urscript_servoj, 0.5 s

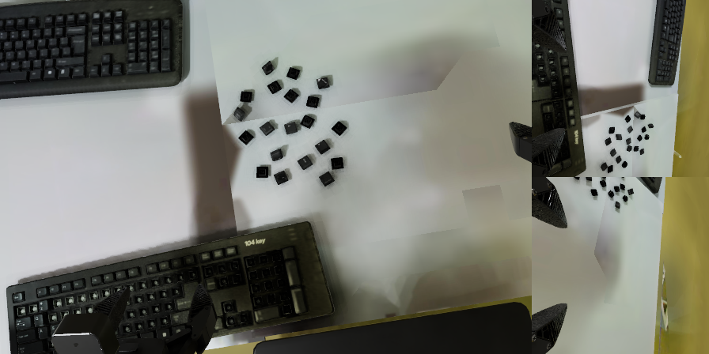R joints 17 -5 0 -132 3 63 24, 414 -171 124, 67 31 -67, 30 -94 -14, 92. L joints 56 22 25 -132 34 30 -10, 268 342 108, 73 -18 -66, -12 -98 13, 92. Camera 180 175 865, 26 2 -96, -15 -99 -7
servoj([0.2899, -0.0813, 0.0043, -2.3122, 0.0515, 1.0992, 0.4130]) # right
rq_move(0) # right
servoj([0.9803, 0.3910, 0.4316, -2.3109, 0.6014, 0.5291, -0.1786]) # left
rq_move(0) # left

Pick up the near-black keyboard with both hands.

servoj([0.3340, -0.0040, 0.2586, -2.3209, -0.1194, 1.2118, 0.1034]) # right
servoj([0.8802, 0.5233, 0.5824, -2.0132, 0.7429, 0.5998, -0.3864]) # left
